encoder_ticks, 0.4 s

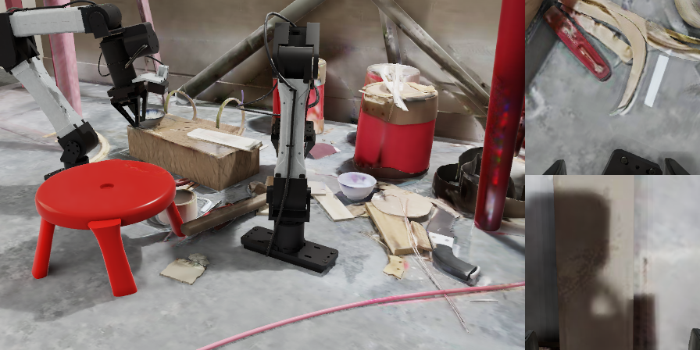R joints 26 111 81 -46 -5 -1, 363 -116 62, 17 18 -97, 47 -88 -8, 69. L joints -69 58 63 -81 -1 -4, 67 146 196, 11 -22 -97, -91 -42 0, 44. Camera -866 -771 603, 78 48 -40, 52 -85 0
2346,3311,2964,1521,1992,2036,69,1261,2707,2768,1123,2034,2002,44

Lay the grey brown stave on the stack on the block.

2365,3363,2924,1585,1994,2049,69,1261,2707,2768,1123,2034,2002,44
